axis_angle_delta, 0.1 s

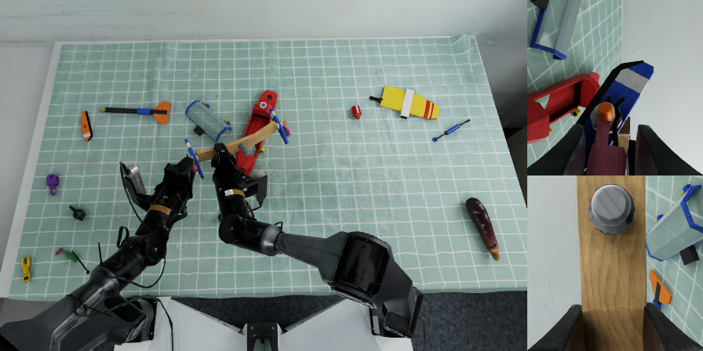R 357 94 162, 93 22 -31, -32 3 -95, 30. L 312 164 185, 90 -27 -35, 36 -3 93, 26. Camera 6 0 928, 36 -1 -93, -2 -100 0

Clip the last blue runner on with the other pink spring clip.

right position: -0.2 0.1 0.0; rotation: 0.48 -0.77 -0.42 0.2; gripper: 1.7
left position: -0.2 -0.3 0.0; rotation: -0.19 0.17 -0.97 0.5; gripper: 3.5
